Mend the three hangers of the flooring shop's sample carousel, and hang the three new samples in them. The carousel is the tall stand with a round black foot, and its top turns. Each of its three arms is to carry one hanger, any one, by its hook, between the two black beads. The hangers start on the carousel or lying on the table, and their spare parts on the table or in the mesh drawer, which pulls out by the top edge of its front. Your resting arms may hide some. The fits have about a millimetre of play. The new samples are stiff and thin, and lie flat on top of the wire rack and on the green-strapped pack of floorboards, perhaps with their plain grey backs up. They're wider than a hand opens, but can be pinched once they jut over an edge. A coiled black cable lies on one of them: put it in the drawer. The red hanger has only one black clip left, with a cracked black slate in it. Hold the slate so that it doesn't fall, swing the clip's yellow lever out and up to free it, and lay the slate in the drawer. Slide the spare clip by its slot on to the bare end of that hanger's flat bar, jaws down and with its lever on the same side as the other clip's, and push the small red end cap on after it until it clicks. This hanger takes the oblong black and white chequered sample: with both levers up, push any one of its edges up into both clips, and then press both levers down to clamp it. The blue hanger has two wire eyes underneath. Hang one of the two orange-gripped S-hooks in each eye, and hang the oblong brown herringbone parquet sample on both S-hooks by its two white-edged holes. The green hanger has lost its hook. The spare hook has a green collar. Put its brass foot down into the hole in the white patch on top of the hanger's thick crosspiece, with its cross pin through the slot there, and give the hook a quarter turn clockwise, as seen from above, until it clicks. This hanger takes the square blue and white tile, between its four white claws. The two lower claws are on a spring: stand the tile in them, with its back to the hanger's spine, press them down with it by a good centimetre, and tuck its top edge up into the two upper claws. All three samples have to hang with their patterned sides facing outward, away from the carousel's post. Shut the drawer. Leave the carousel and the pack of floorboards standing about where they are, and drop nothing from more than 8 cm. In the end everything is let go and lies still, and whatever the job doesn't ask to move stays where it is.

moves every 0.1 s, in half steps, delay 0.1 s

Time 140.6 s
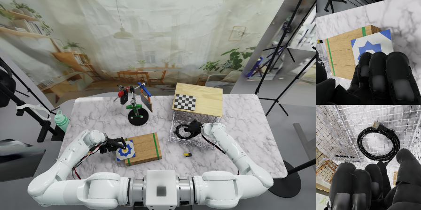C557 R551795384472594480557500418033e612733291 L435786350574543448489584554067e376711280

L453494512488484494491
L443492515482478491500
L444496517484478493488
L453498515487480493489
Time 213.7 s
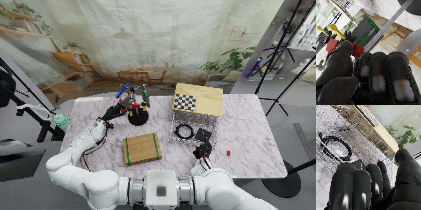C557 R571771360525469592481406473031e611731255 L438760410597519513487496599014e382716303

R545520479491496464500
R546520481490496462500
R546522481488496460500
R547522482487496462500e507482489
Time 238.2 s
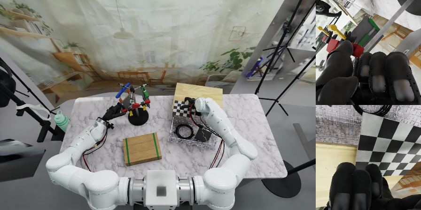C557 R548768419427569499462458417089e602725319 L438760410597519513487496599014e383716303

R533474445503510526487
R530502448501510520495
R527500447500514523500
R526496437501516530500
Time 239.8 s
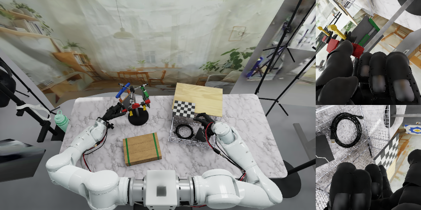C557 R558764391411515542460433438046e613733275 L438760410597519513487496599014e383716303

R491504486495528522500
R489508486492530525500
R487506487492530525500
R485506491493530526500
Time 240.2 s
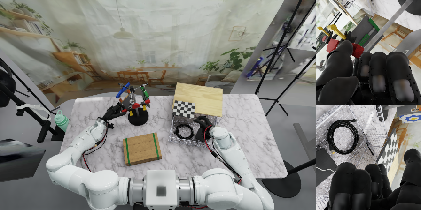C557 R556765389420504560459423450046e605742269 L438760410597519513487496599014e383716303

R485506494493530526500
R487506497492524519485e460530486
R489504499494516515485e479514494
R486508499493520516495
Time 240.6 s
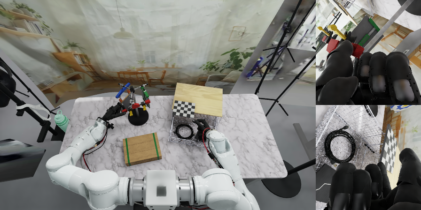C557 R554766388432496573463416461031e594751265 L438760410597519513487496599014e383716303

R480510501492528522500
R475508505492530525500e425540496
R475510507489528524500e431532504
R474512513489528524500
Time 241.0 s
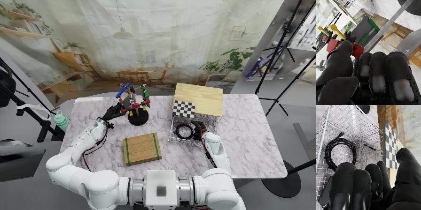C557 R551769389450493586470408475031e580757265 L438760410597519513487496599014e383716303

R473512514489530524500
R471516518489530524500e423522519
R468518521489528524500e438514525
R469522525488526523500
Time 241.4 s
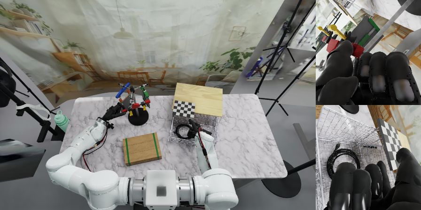C557 R547772393472494596482402488031e565762268 L438760410597519513487496599014e383716303

R469520528489522522500
R475514523493516516500e474504529
R481512518493512511500e499502524
R487512516495508507500
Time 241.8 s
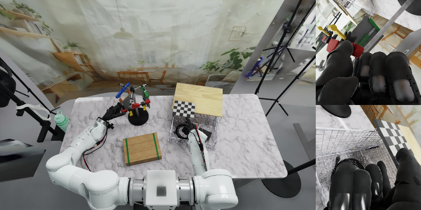C557 R542775397486497599492400496031e555763273 L438760410597519513487496599014e383716303

R486510514496508508500
R488510510495508507500
R488508510495506507500e504500515
R489508512498506507500e510500515
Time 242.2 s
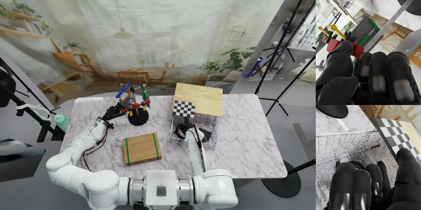C557 R540777400492500600498400499031e553763276 L438760410597519513487496599014e383716303

R492508512497504503500
R492508506495504504500
R493502503
hold
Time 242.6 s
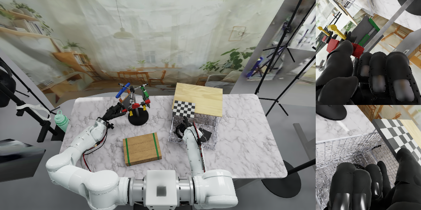C557 R539778401494501600500400501031e553763279 L438760410597519513487496599014e383716303

hold
hold
R485496517
R474494531503500500500
R476492527
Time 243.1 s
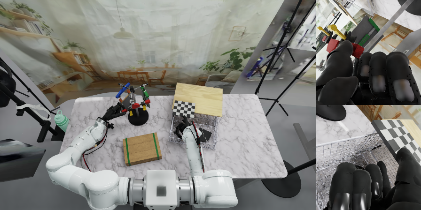C557 R537777405495500600500400501031e552763281 L438760410597519513487496599014e383716303

R486498524
R493498526
R495498525
R495498517
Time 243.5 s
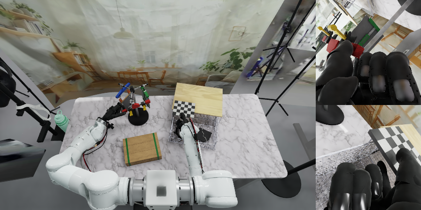C557 R535777409495500600500400500031e551763286 L438760410597519513487496599014e383716303

R497500513
R497500513
R497500515
R498498517
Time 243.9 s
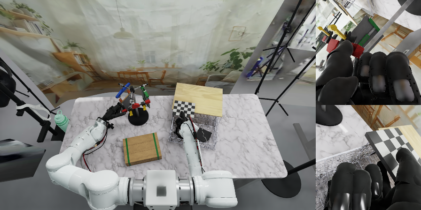C557 R535777412494500600500400500031e551762289 L438760410597519513487496599014e383716303

R500498516
R499500511
R499500506500500500470
R498500501500500500470
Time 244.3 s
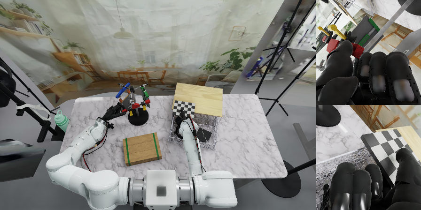C557 R535777414495500600500400500006e551762291 L438760410597519513487496599014e383716303

hold
hold
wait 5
R494474487502496499497
R490446472502494496497
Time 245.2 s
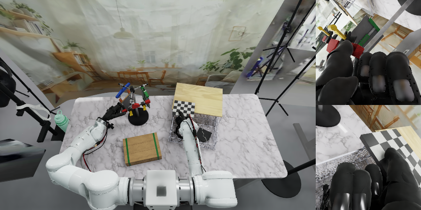C557 R534776413493501600499400501006e551762290 L438760410597519513487496599014e383716303

R479446471511486488497
R470464476518476481497
R471486477517474476497
R472488479517474476497
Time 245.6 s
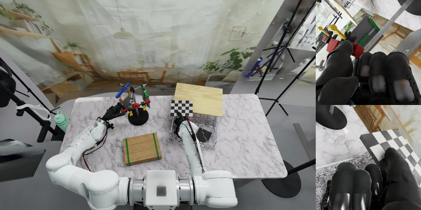C557 R529768408480493598488401490006e557762287 L438760410597519513487496599014e383716303

R472490479518472475497e581494491
R474490480518472475497e584490496
R476492480518474475497
R475492479518474475497
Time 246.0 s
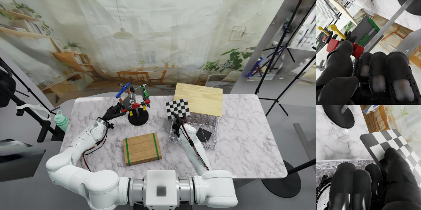C557 R524766404460486590475407474006e571761285 L438760410597519513487496599014e383716303

R475494479518474475497
R476494480520474476497
R479496481520474476497
R479496481520474476497
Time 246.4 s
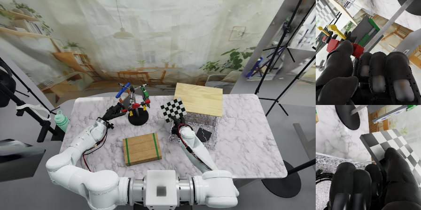C557 R519765400441483579466417456006e582757285 L438760410597519513487496599014e383716303

R479496484520476476497
R479496484518476475497
R480498485518474475497
R481498487520474476497
